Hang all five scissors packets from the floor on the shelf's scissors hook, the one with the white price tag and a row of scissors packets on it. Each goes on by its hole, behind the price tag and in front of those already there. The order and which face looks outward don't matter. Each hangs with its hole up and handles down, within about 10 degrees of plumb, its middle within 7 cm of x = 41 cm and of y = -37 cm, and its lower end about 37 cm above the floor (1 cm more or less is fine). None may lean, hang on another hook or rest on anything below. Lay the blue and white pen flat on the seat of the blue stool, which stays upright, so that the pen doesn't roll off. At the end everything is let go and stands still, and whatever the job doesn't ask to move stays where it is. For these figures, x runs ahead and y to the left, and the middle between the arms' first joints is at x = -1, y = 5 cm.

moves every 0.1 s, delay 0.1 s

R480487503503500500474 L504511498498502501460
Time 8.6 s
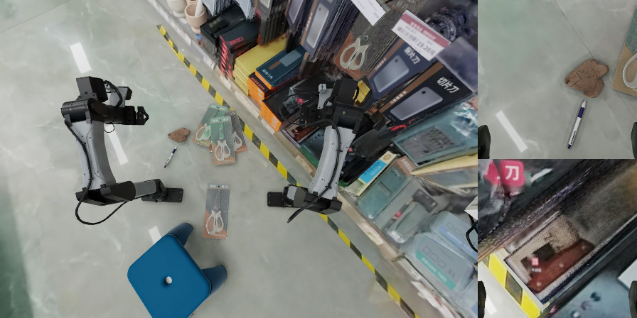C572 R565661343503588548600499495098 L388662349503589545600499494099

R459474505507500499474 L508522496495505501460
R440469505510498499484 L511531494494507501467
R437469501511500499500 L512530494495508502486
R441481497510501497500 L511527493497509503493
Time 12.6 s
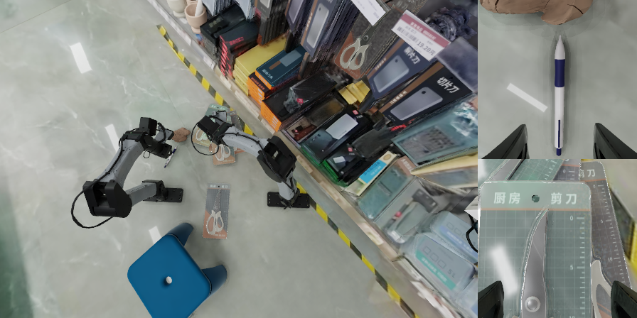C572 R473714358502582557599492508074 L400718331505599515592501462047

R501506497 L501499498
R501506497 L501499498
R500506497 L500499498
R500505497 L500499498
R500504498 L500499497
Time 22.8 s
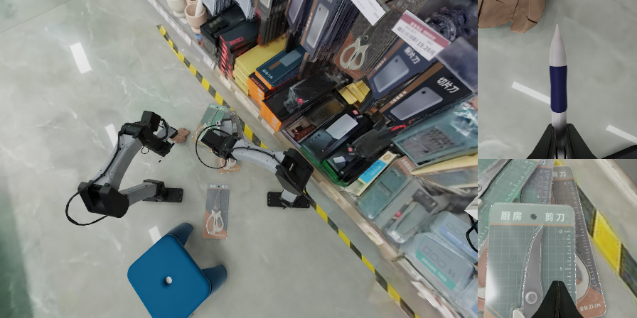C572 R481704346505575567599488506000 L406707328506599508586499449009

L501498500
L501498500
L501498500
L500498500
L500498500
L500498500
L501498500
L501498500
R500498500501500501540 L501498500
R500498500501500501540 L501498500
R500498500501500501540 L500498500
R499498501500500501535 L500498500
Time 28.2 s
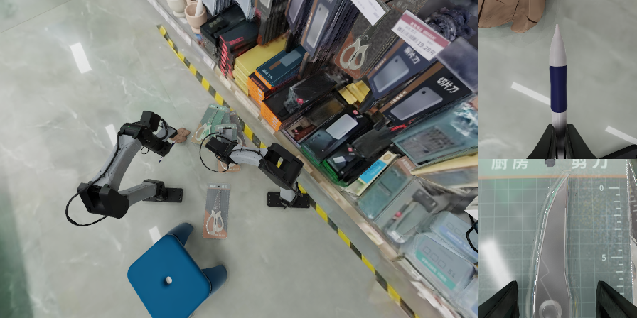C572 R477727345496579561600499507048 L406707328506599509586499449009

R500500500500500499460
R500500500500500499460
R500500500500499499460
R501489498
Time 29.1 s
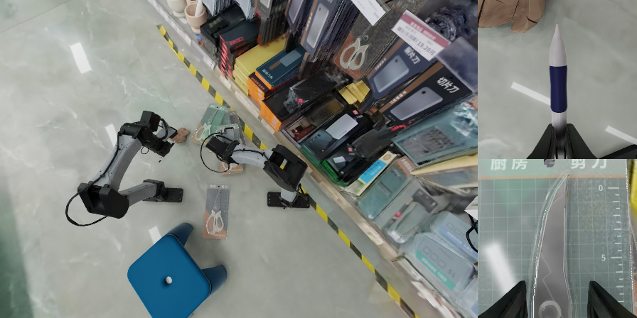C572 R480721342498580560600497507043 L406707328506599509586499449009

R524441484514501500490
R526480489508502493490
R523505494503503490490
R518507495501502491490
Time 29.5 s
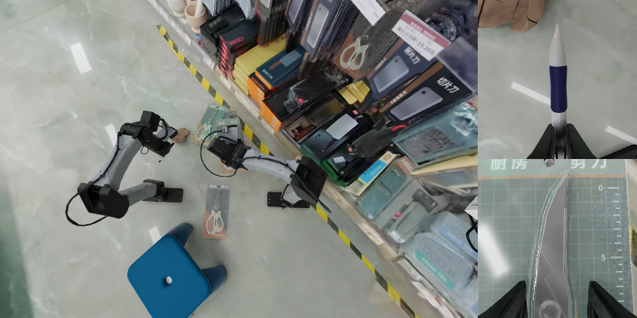C572 R483704338493573568600501508043 L406706328506599509586499449009

R511499498503501494490
R508495499504501496490
R508494499504501496490
R507495499503501496490
R507495499503501497490
R507495499503501497490
R507495499503501497490
R507494499503501497490
R507495499503501497490
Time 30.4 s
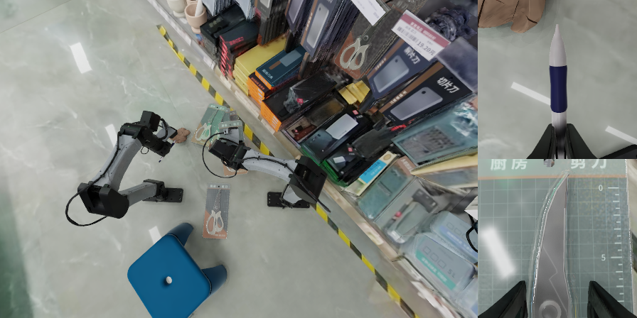C572 R485706337497574567600497508043 L406706328506599509586499449009

R506495499503501497490
R505494499503501498490
R505495499503501498490
R505495499503500498490
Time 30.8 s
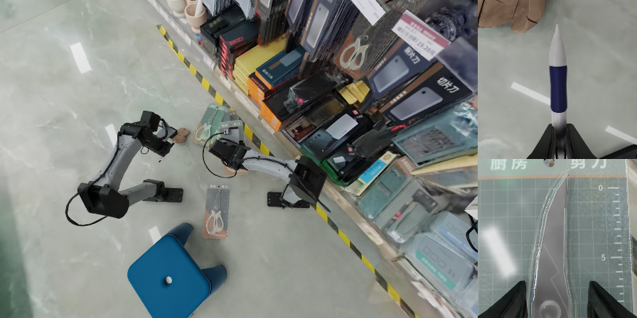C572 R486706337498574567600496507043 L406706328506599509586499449009

R505495499503500498490
R505495499503500498490
R504494499503500498490
R504494499503500498490
R504494499503500498490
R504494499
R504495499
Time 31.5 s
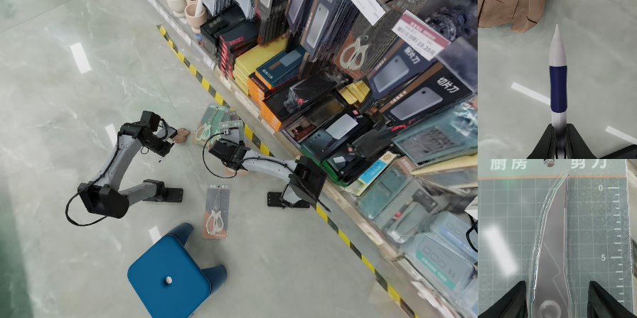C572 R486706337498573568600496507043 L406706328506599509586499449009

R503495499
R503495499
R503495499
R504496499
R504495499
R503496499
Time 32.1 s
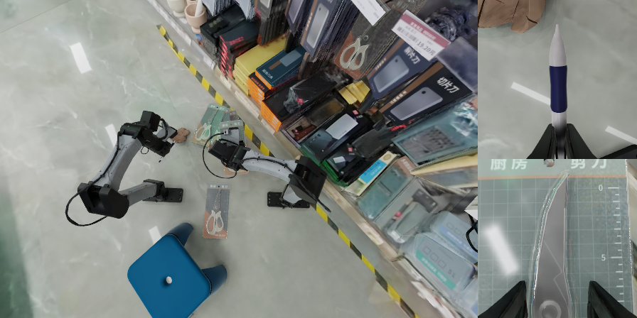C572 R486706337499573569600495507043 L406706328506599509586499449009

R503496499
R503496499
R503496499
R503496499
R507481498506499498490 L514496499500505499492
R510466497510498496490 L528491498500511498492
R513453496514497495490 L539487497500515497492
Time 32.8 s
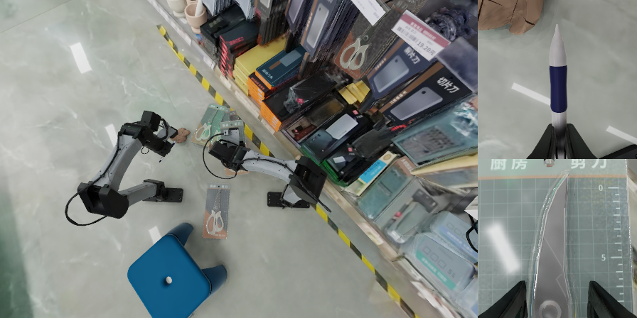C572 R487705337500571570600493507043 L408706328507599509584499446009

R511459499513498496490 L529491497498510498492
R513458501513499495490 L528494492496509498492
R515456503514500494490 L531495488495509498492
R516448502516500494490 L539492485495513498492
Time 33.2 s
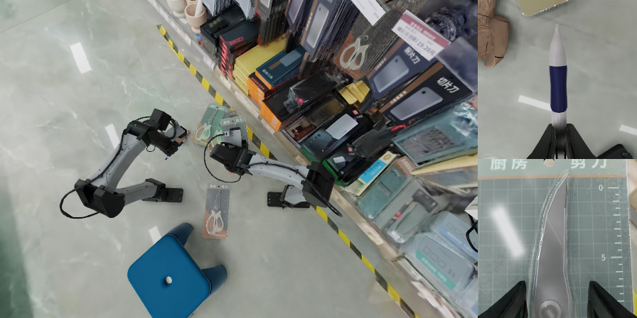C572 R490695336501563578599488509043 L419701328511599511575498434009

R512451503514500497490 L531495489496509498492
R514448505515501498490 L529495486495509499492
R517447506515502498490 L529495482495509499492
R520443506516502497490 L536492478495513498492
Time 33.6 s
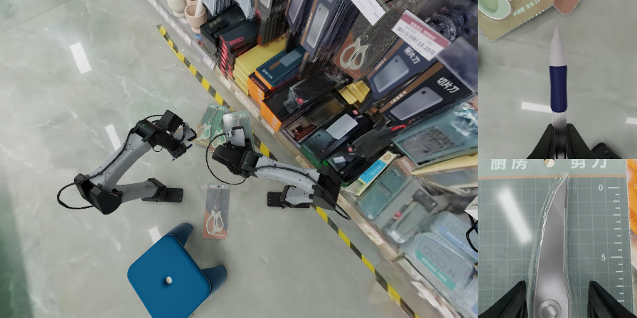C572 R495685336504553585598482507043 L430697324516598508565496424009

R516450505514502498490 L528495482495509499492
R518449507514503499490 L526496480495509500492
R520449508514504499490 L526496476495509500492
R524445509515506500490 L531494471495512500493
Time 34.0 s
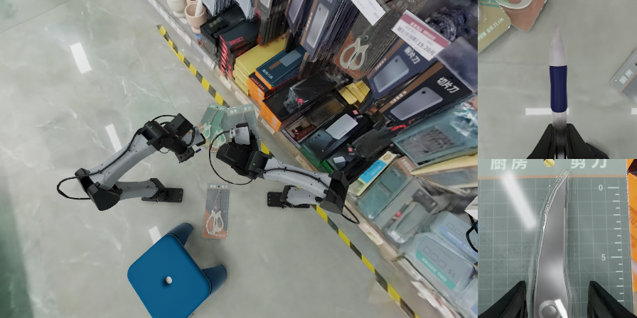C572 R500674337507542590597477504043 L440694318519598504553493416009

R520450508514505502490 L524496477495509500492
R521448509514507504490 L522496476495508500493
R523447508515507506490 L521497471494509501492
R526443509515508507490 L525494465494512501492
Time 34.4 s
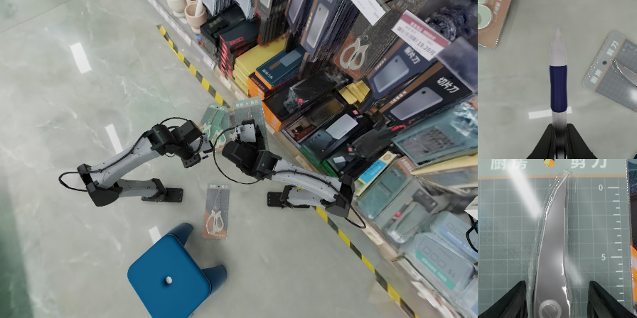C572 R507665338511533594596473498043 L448691310522598499542490410009

R522448507514507508490 L520497472495509501492
R523448506514508508490 L517498472495508501492
R523447505514508508490 L515497468495509502492
R528443505514509509490 L519495461495512502492
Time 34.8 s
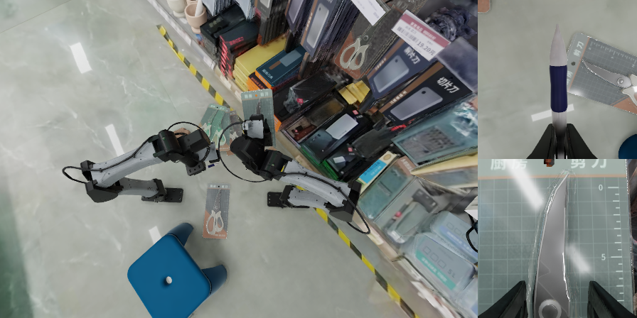C572 R514655339517523596596475489043 L455688300523597493529487405009

R524448503513508510490 L515497469495509502492
R525447502513509510490 L512498469495508502492
R526447502513509509490 L510498466495509503492
R530444502513510510490 L512496458495511502492
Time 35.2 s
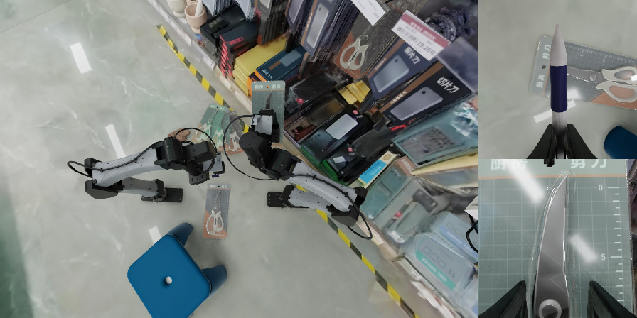C572 R521645340524515596596479479043 L460684290523597488517484403009

R526450501512508510490 L509498466496509502492
R526449500512509510490 L506498467496508503492
R527449501511510509490 L504498464496509504492
R530445502512511509490 L505496457496511503492
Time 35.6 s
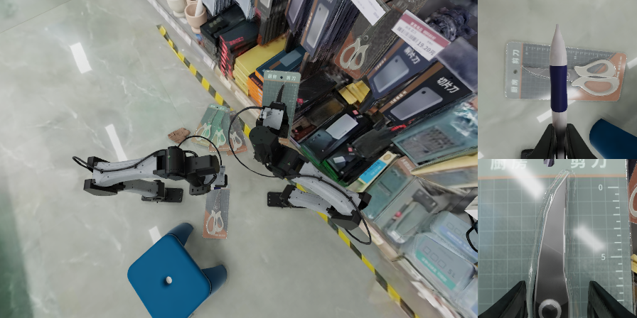C572 R529634341534508594593485468043 L462681278522596482504481402009

R524453502510509508490 L504499466496508504492
R522456506510509507490 L501499467496508504492
R522457509509509505490 L499499464496509504492
R524454512509511505490 L496498456496511504492
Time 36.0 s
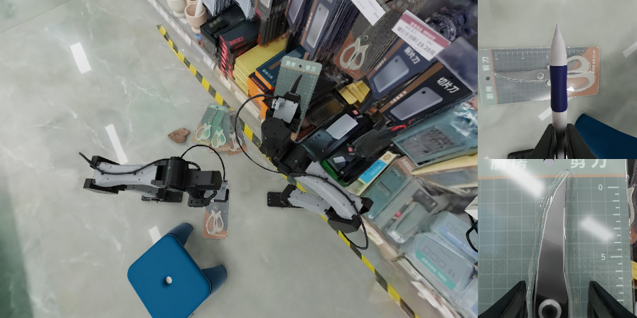C572 R538624342545503589589491455043 L463679267520595477492478403009

R518459509509507505490 L497499464497509504492
R517462510509505504490 L495499466497508504492
R519464512508505502490 L493499464497508505492
R521462515509505502490 L490498458497511505492
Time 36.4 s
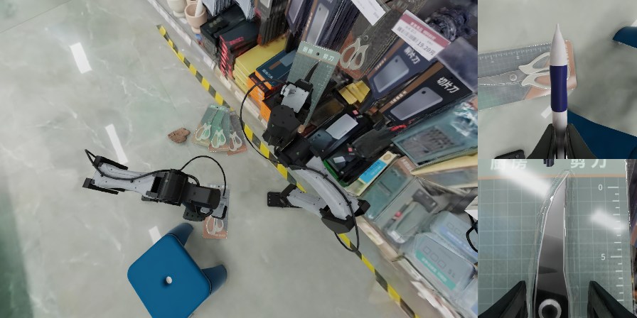C572 R546616345557500582582494443043 L461676255516595472481475405009

R514466513509502502490 L493500466497508505492
R510468514509499501490 L490501467498508505492
R509469516509497500490 L487500466498509505492
R512468518509498499490 L483498459498511505492
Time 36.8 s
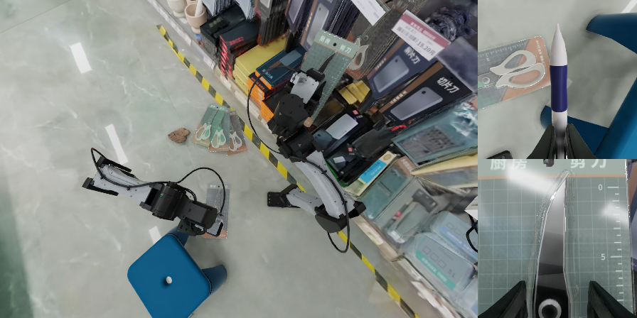C572 R553611348566498575575495434043 L457674243511594468470472409009

R507470515509496499490 L487500468498508505492
R504472514510495499490 L485501470499508505492
R503472514510494499490 L482501468499508505492
R505471515511495498490 L477499462499511505492
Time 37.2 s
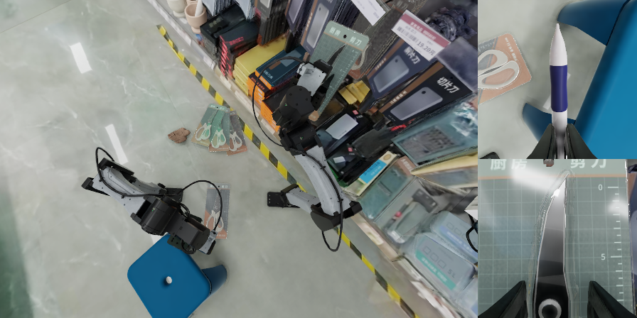C572 R558608351570496572572494430043 L452671233506593465460470414009

R502473513510494498490 L482501469499508505492
R501474513511494498490 L481502472499508506492
R501475513511494498490 L478503471499508506492
R502476514511494497490 L473503467499510506492
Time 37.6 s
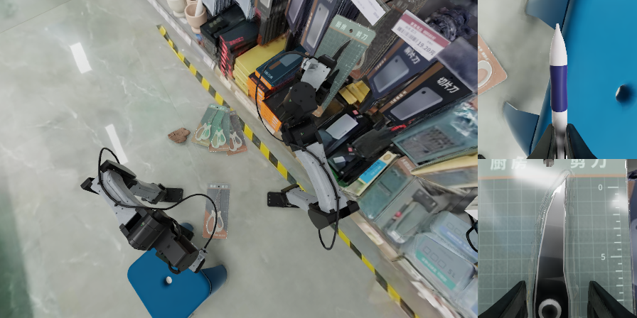C572 R561606353571493570570495428043 L445669224500593462451467419009

R500479514510494497490 L477513472500509505492
R498481514510493496490 L485522480500506505492
R496484513509493496490 L492526487501503504492
R495486512508493496490 L498527489
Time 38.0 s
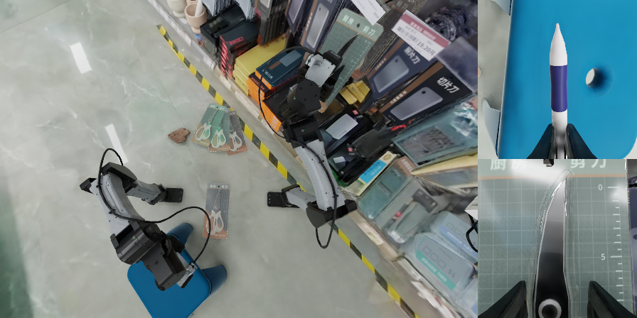C572 R564604355572489568568498427043 L436671217492593463444465424009

R493487512507493497490 L502521489
R493488511506493497490 L503518490497500499492
R494488511506493497490 L503514491496500498492
R494489511505493497490 L503511492496500498492
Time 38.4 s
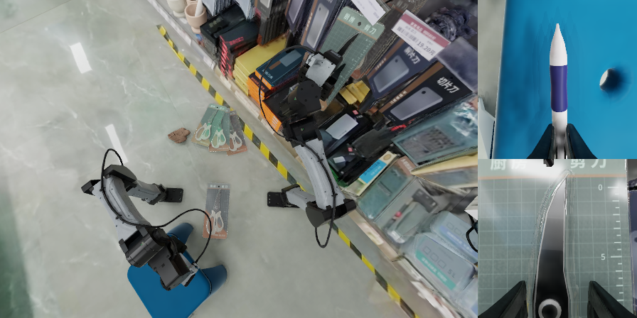C572 R564603355572487568568499427043 L436678217489593466445466424009

R494489511505493496490 L503510492496500498492
R493490511505493496490 L502511492496500498492
R493490511505493496490 L502512492497500498492
R493489510505493497490 L502509493497501498492
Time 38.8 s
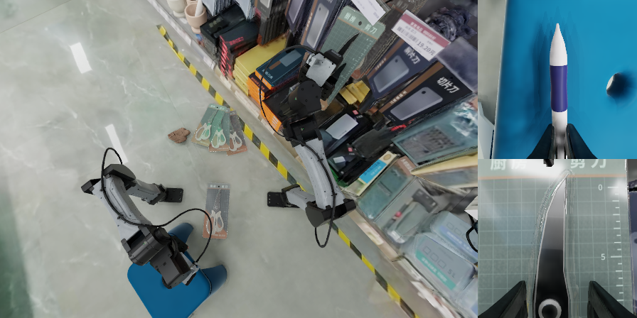C572 R564603356572486568568498427043 L436681217490593465445465424009

R493489510505493497490 L502506493497501498492
R493489510505493497490 L502505493497501499492
R493489510505493497490 L502505494497500499492
R493489510505493497490 L502505494
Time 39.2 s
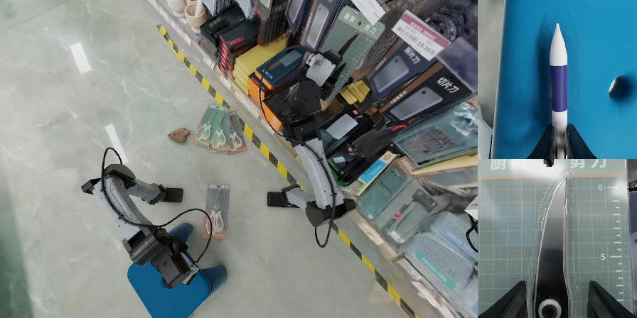C572 R564603356572486568568498427043 L436681216490593464445465424009

R493489510505493497490 L501505495
R493489510505493497490 L501504495
R494490509504493497490 L501504495
R494491506504494498490 L501504495
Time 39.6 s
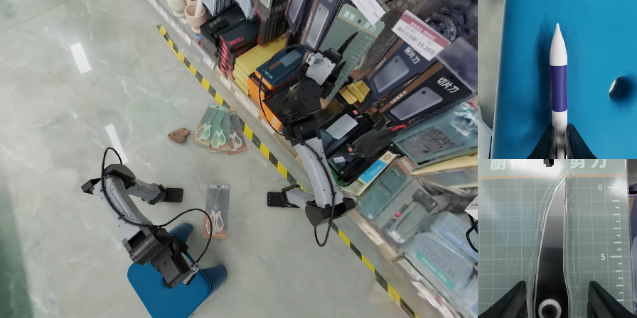C572 R564603357571484569569499428043 L436682216490593464445465424009

R496493503503496499490 L501504495
R496494502502497499490 L501504495
R497495502502497499490 L501503495
R497496502501497499490 L501501496
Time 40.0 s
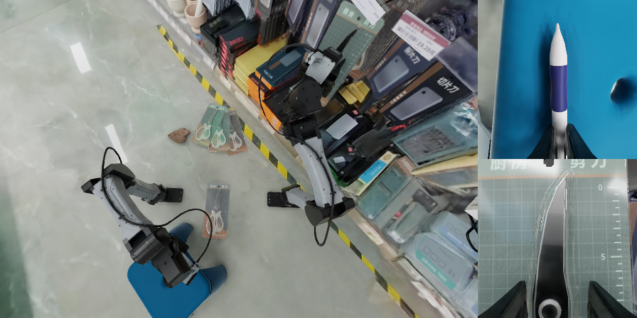C572 R563602358570483570571500429043 L436682216491593463445464424009

R497496502501497499490 L501500497
R497496502501497499490
R497496501501497499490
R497496501
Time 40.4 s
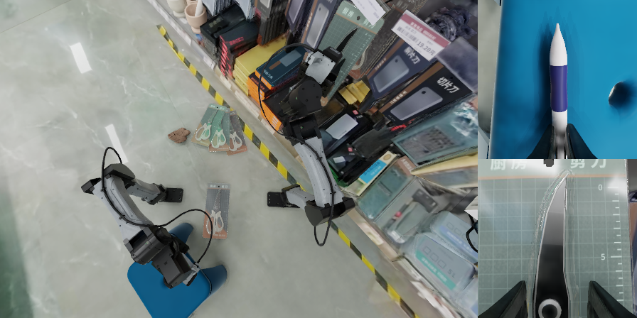C572 R563602358569483570571499430043 L436682215491592462445464425009

R497496501
R498496501
R498496501
R498496501
R498497500
R499497500
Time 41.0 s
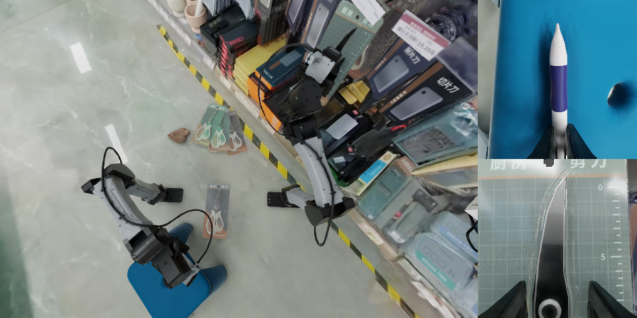C572 R563601358568482571572499430043 L436682215491592462445464425009

R499497500
R499497500
R499497500
R499497500
R499497500
R500498499
R500498499
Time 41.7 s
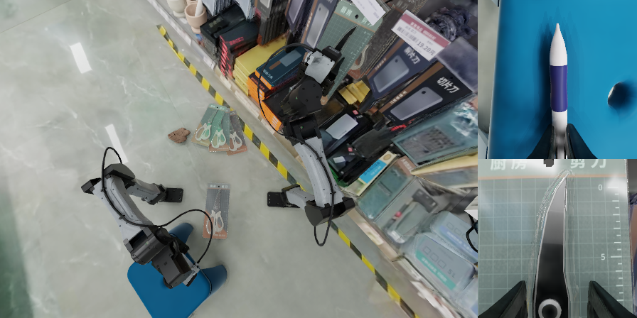C572 R563601359568482571573499431043 L436683215491592462445464425009

R500498499
R506497501502501499490
R511496503502502499490
R514496505503502498490
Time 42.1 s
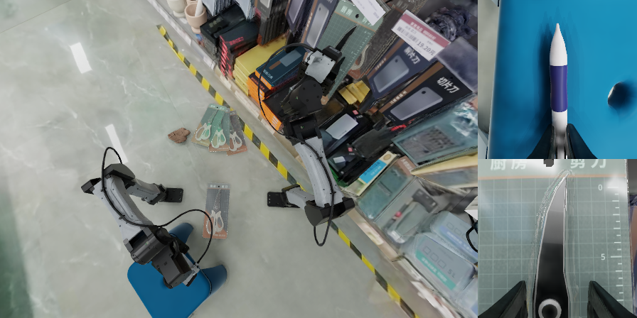C572 R564601359568481571572499431043 L436683215491592462445464425009

R511497506502501498490
R507496507
R503497505502499499490
R503498506
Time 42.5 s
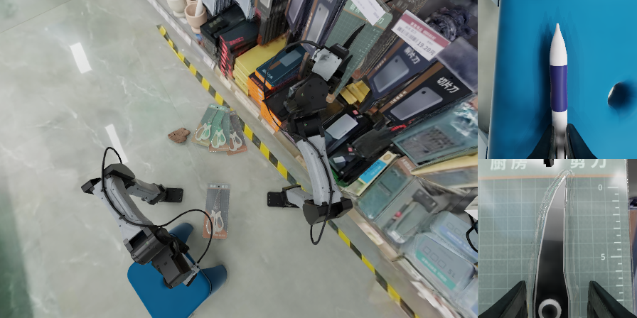C572 R568600360569479569570498429043 L436683215491592462445464425009

R504499506502500499490
R506500507
R505501506
R501500504
